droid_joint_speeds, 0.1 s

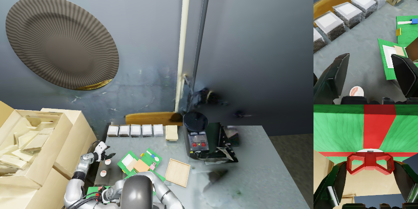R joints -106 19 78 24 -90 -38 17, 103 268 107, -4 69 -73, -100 -2 3, 62. L joints -84 87 -83 20 -78 9 -49, 360 220 168, 54 -63 -56, -75 -67 3, 59. Camera -50 -46 1071, 66 -4 -75, -4 -100 1

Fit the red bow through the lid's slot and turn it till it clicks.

[0.29, 0.15, 0.28, 0.24, -0.18, 0.23, -0.02, 0.75, 0.00, 0.00, 0.00, 0.00, 0.00, 0.00, 0.00, 0.27]
